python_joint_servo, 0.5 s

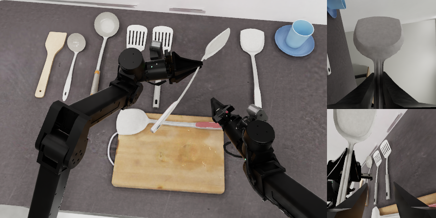R joints 20 87 35 38 -10 59, 398 -128 149, 84 48 -24, 5 -51 -86, 38. L joints -25 136 95 52 56 -92, 487 -63 201, 17 -98 12, -15 9 98, 14. Camera 35 1 854, 43 2 -90, 9 -100 2
right.servo_j([0.351, 1.511, 0.604, 0.669, -0.173, 1.036])
right.gripper.move(0.038)
left.servo_j([-0.430, 2.369, 1.652, 0.912, 0.983, -1.597])
left.gripper.move(0.014)

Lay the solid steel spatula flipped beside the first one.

right.servo_j([0.586, 1.574, 0.454, 1.133, 0.079, 1.295])
left.servo_j([-0.430, 2.369, 1.657, 0.916, 0.983, -1.597])
left.gripper.move(0.000)
